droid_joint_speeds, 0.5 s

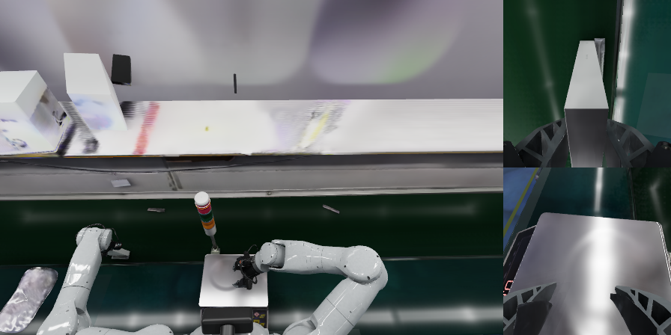R joints -148 43 132 -126 75 14 21, 286 2 158, -5 64 -76, 100 7 0, 58. L joints 24 -11 -21 -73 23 -4 -69, 432 618 133, 24 31 -92, -97 5 -23, 22. Camera -56 -52 1235, 67 -2 -74, -2 -100 1

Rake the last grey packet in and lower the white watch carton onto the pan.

[0.00, 0.00, 0.00, 0.00, 0.00, 0.00, 0.00, 0.28, 0.05, 0.18, 0.02, -0.20, -0.07, 0.10, 0.02, 1.00]
